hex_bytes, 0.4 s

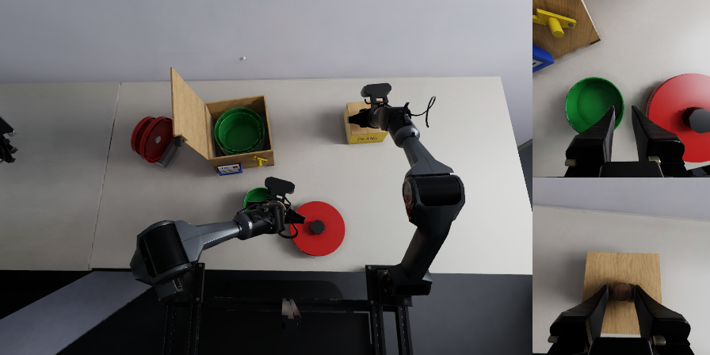R 276 940 499, -4 87 49, 100 0 7, 36. L -15 944 209, 6 93 37, 96 5 -27, 23. Camera 1031, -5 95 30, 100 5 0

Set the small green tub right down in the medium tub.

800800800800800800A217A4801903800800800C27
